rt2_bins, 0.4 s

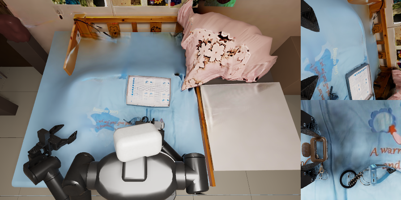R 302 -72 78, 11 7 -99, 99 -7 11, 56. L 272 436 279, 76 -34 -56, -39 -92 2, 92. Camera -1 -46 1320, 40 -1 -91, 0 -100 1

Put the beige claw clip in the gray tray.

0 127 127 151 128 128 128 119 128 128 128 128 128 128 0
